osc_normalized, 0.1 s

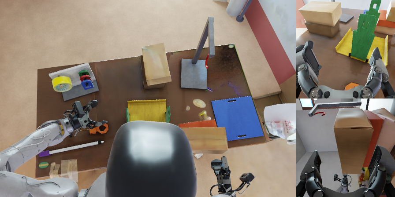R 226 -332 143, 99 16 -1, -1 2 -100, 98. L 384 234 171, 53 -84 -6, -85 -53 0, 99. Camera 74 -3 1224, 35 2 -93, 10 -99 1

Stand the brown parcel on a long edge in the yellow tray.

[0.040, 0.005, -0.010, 0.009, 0.003, -0.001, -0.63, 0.000, 0.000, 0.000, 0.000, 0.000, 0.000, -0.66]
